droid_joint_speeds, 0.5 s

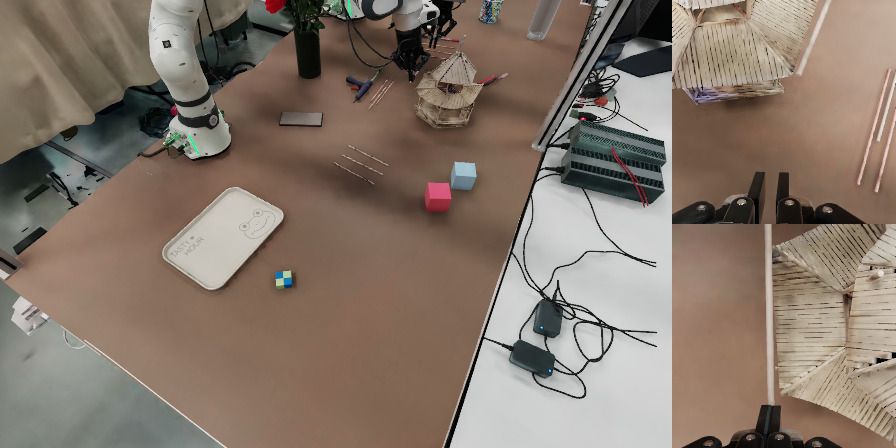R joints 47 27 -6 -104 -1 143 -48, 523 -61 157, 19 10 -98, 98 2 19, 3. L joints 29 30 -60 -127 12 157 34, 509 175 153, 6 -41 -91, -93 -36 10, 13. Camera 857 -1141 858, -30 50 -81, 87 49 -2

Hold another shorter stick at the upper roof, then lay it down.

[-0.11, 0.13, 0.21, -0.28, 0.23, 0.19, -0.11, 1.00, -0.22, -0.47, 0.22, -0.32, -0.16, 0.06, -0.96, 0.85]
